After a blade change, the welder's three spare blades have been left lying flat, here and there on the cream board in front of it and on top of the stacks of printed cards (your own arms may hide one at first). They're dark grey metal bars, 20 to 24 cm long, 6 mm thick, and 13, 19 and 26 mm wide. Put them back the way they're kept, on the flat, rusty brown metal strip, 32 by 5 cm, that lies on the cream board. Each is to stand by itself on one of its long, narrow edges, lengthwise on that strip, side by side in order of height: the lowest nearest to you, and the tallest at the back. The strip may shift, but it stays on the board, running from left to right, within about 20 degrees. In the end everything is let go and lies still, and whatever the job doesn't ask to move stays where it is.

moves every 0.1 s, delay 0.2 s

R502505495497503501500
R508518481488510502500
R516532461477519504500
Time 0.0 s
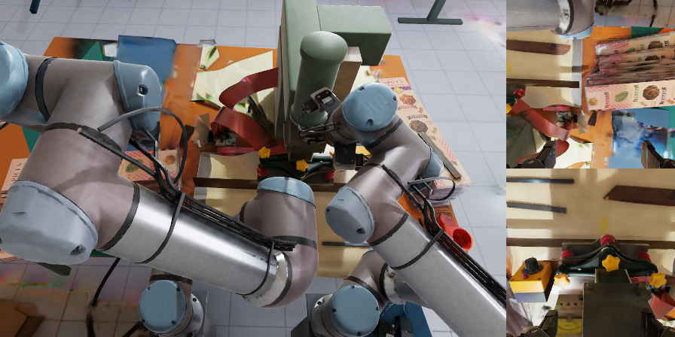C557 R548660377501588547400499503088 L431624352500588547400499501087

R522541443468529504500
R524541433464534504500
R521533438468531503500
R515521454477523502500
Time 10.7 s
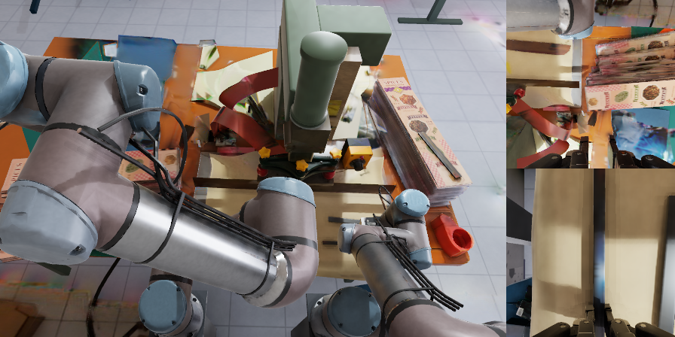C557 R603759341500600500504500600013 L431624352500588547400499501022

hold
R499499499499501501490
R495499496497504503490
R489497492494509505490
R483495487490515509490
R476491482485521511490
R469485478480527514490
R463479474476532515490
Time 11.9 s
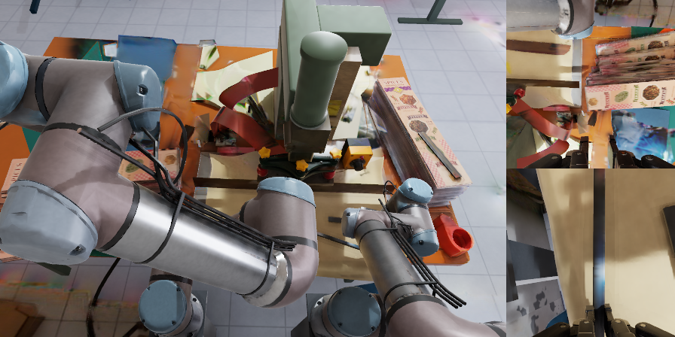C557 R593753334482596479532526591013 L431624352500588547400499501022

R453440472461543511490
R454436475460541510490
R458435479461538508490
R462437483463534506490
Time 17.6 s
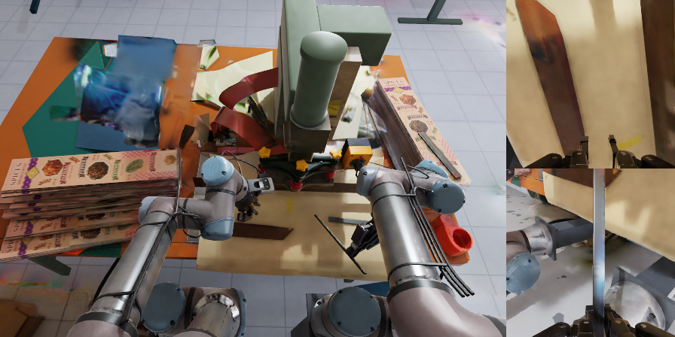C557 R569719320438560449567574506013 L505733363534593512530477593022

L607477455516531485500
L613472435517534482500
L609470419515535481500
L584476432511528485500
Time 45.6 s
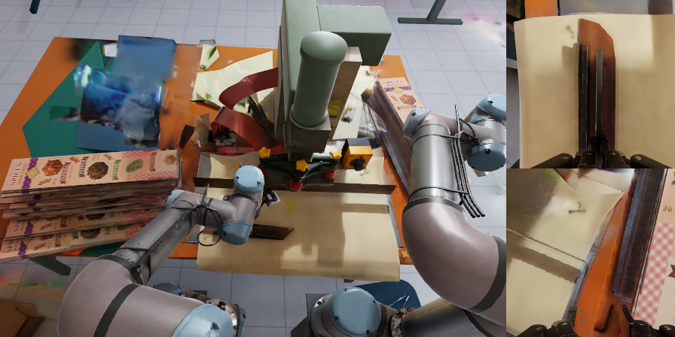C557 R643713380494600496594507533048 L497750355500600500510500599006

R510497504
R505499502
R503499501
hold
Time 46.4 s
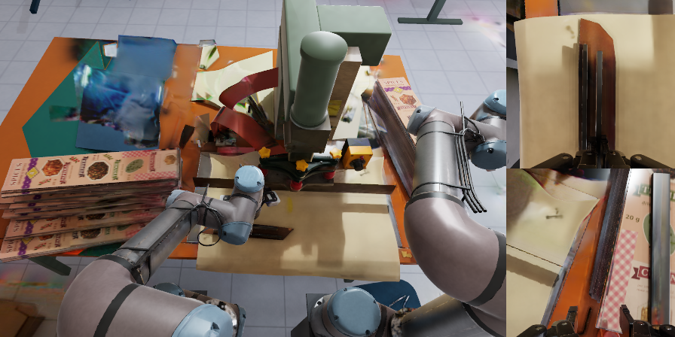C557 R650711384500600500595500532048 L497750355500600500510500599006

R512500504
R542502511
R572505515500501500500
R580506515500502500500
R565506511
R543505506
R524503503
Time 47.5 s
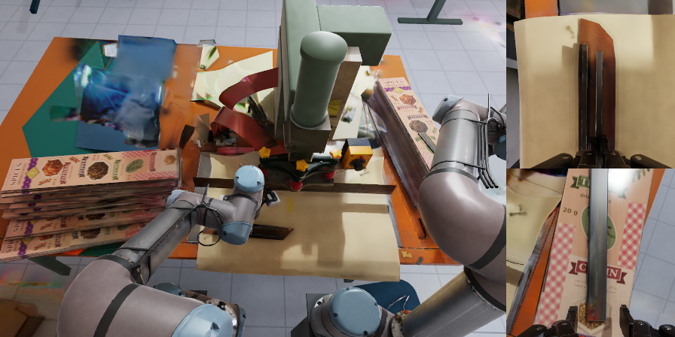C557 R671713389500600500595500530048 L497750355500600500510500599006

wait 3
R498503504 L499502500
R496506509499500500500 L499505500
R495509513 L499508500
R494511517498501500500 L499511499
R494511518 L500512499
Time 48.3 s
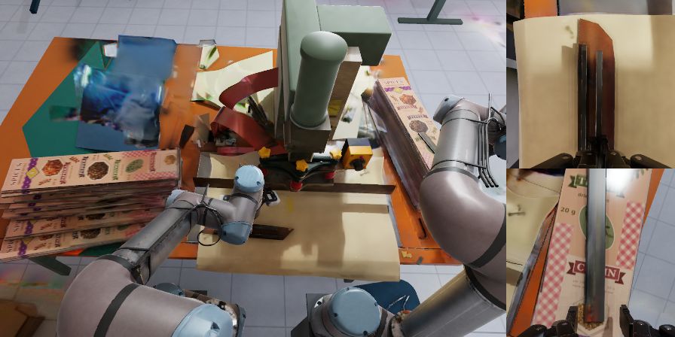C557 R672714389500600500595500530048 L497750355500600501510499599006

R494512519498501499500 L500513499
R494512519 L500513499
R494512520498501499500 L500513498
R495511515 L500511498
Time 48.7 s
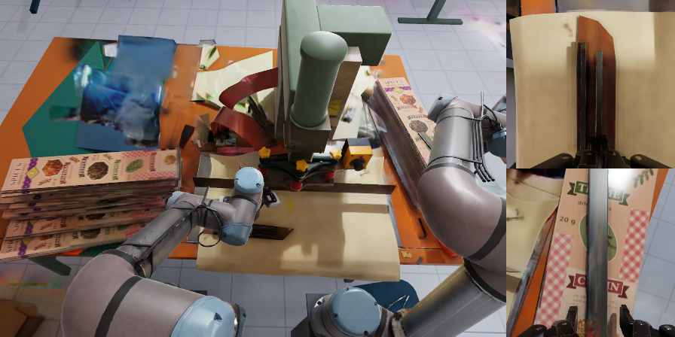C557 R670717393500600498596500529048 L497753355500600501510499599006

R497510511 L500510498
R498508506 L500508499
R499507504 L500507499
R499505502 L500506499
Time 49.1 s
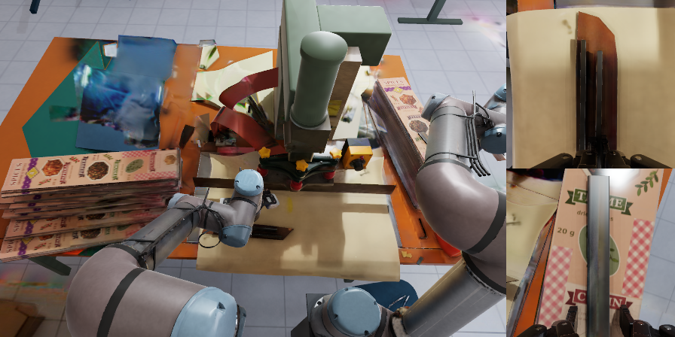C557 R669719397501600497596500529048 L497755355500600501510499599006

R499504501 L500505499
R499503500499500500460 L500504498499500501514
R500501500499500500460 L500503498499500501507
R500500500500500500460 L500502498499500500507
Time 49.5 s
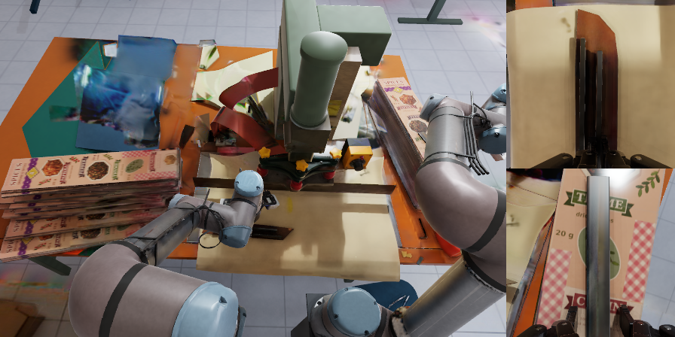C557 R669720397501600497596500529048 L497756355500600501510499599006

L500501499499500500507
R500498501500500500465
R500497500500500500475
R500495501500500500475 L500499500
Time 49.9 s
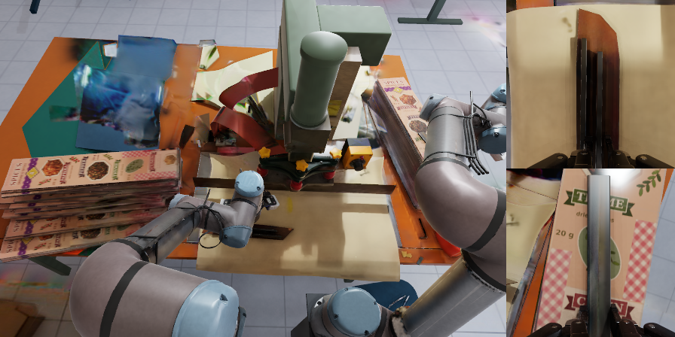C557 R669721397501600496596500529026 L497757355500600500510500599013

R500494501500500500474 L500497500
R500490501 L500493500
R500487501 L500489500
R500484500 L500484500501500500510
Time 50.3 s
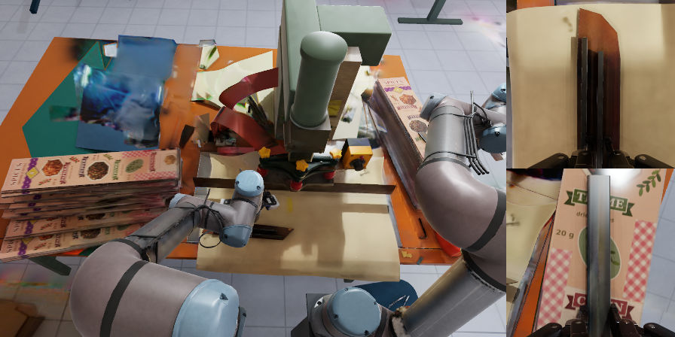C557 R669720397500600496596501529026 L497757355500600499510501599013

R500480500 L500481500501500500510
R500483497 L500481501501500500510
R500487494 L500482501501500500510
R500491492 L500484501
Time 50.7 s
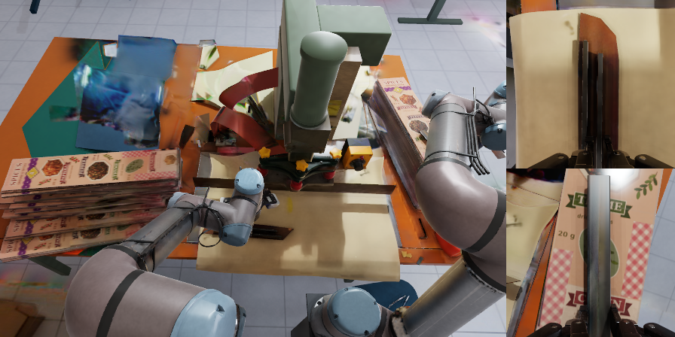C557 R669718397500600496596501529026 L497754355500600499510501599013

R500494491 L500486500
R500496492 L500490500
R500498492 L500493500
R500498492 L500496500
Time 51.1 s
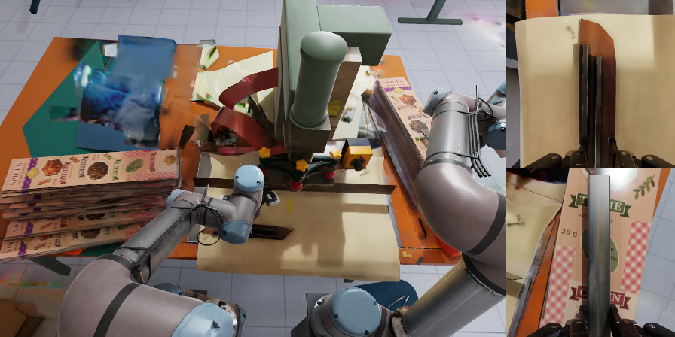C557 R668715396500600496596501529026 L497750355500600500510500599023

R500498492 L500498500
R500498492
R500498492
R501498492
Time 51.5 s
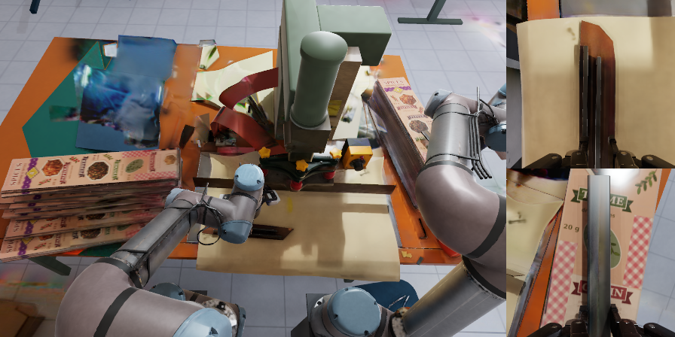C557 R668715394500600496596501529026 L497749355500600500510500599023

R501498493
R501498494
R501498495
R500498495
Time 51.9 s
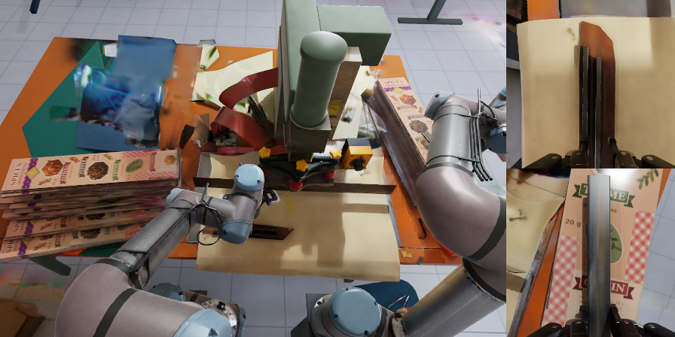C557 R668715393500600496596501529026 L497748355500600500510500599023

R500498495
R500498495
R501498495
R501498495
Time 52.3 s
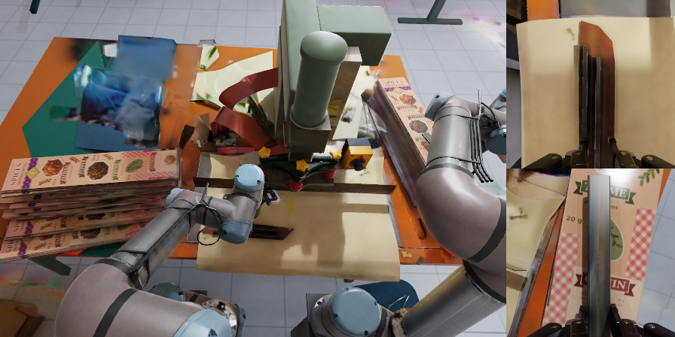C557 R668715392500600496596501529026 L497748355500600500510500599023

R501498495
R501498495
R501498495
R500498495
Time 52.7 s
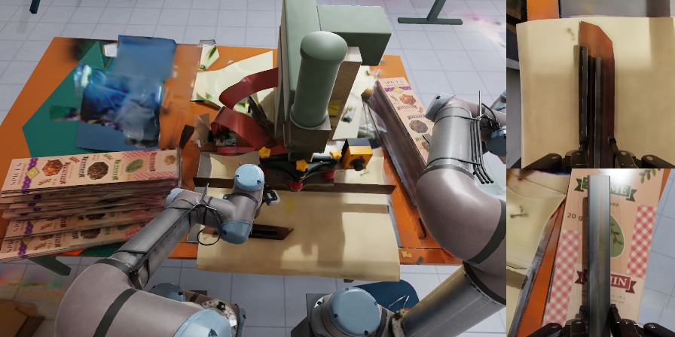C557 R668715391500600496596501529026 L497748355500600500510500599023

R500498496
R500498497
R501498498
R501498498
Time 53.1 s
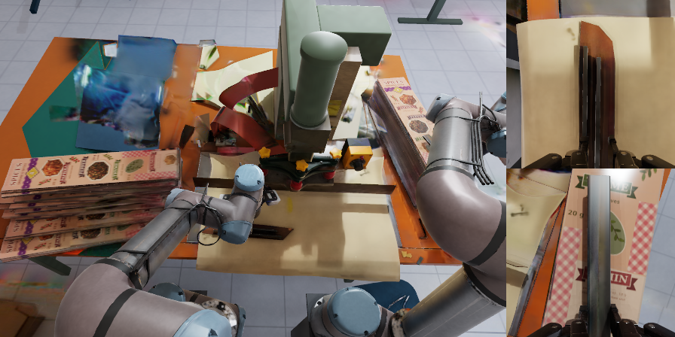C557 R668715390500600496596501529026 L497748355500600500510500599023

R501498499
R501498499
hold
hold
hold
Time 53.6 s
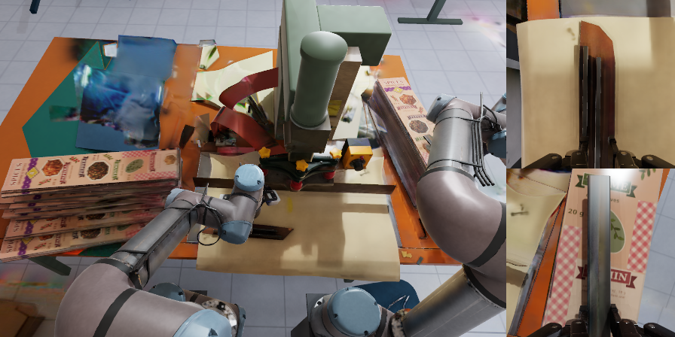C557 R668715389501600496596500529026 L497749355500600500510500599023

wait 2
R485503497499499503490
R447508484496498510490
R392515462490496521490
R399514465491496520490
R355516439485495529490
R387511449488496523490
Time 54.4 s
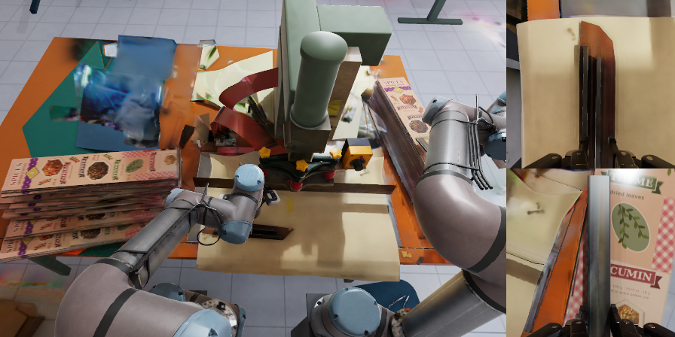C557 R658716385494600493595508530026 L497749355500600500510500599023

R350511420482497530490
R384507435485498523490
R355505406479499530490
R390503425483499523490
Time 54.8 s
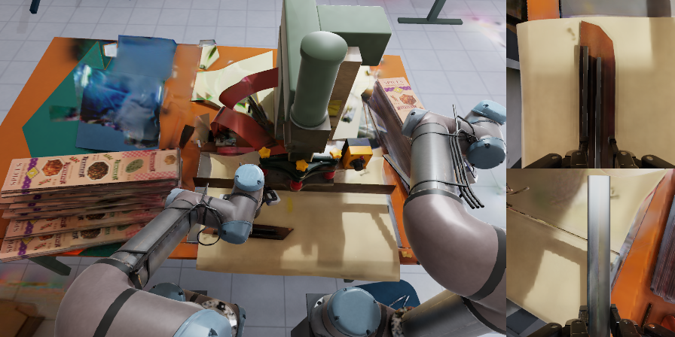C557 R627719371473594481590532531026 L497749355500600500510500599023

R371500401477501527490
R404499423482501520490
R395497407478502522490
R424497430483502516490
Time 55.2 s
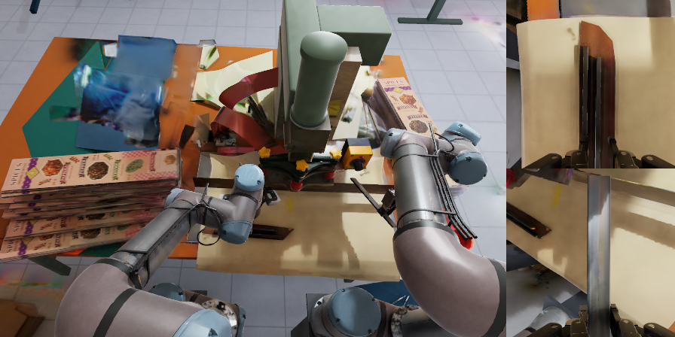C557 R598720349455582466580554524026 L497749355500600500510500599023

R425496425481502517490
R440497436484502513490
R456497453488502510490
R472498469492501506490
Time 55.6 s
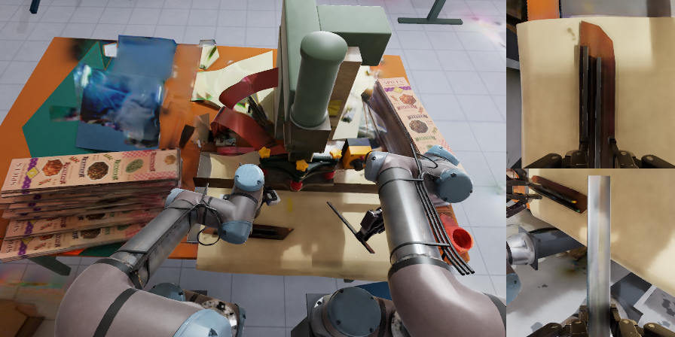C557 R577719330443568454571569513026 L497749355500600500510500599023

R485499483495501503490
R492500492497500502490
R496500496
R498500498
